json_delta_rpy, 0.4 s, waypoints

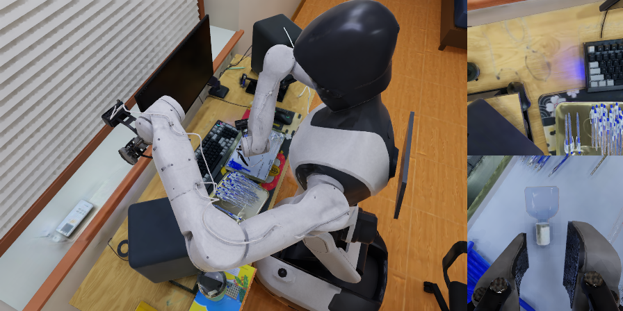R 339 -135 82, 31 -51 -81, -80 -60 7, 25. L 559 243 439, 57 -8 -82, -14 -99 0, 120. Camera 78 581 1132, 24 -50 -83, -91 -42 -1

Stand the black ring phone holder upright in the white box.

{"right": {"position": {"x": 14.7, "y": -120.0, "z": 83.5}, "rotation": {"roll": 9.7, "pitch": 5.6, "yaw": 0.5}, "grip": 0.22}}
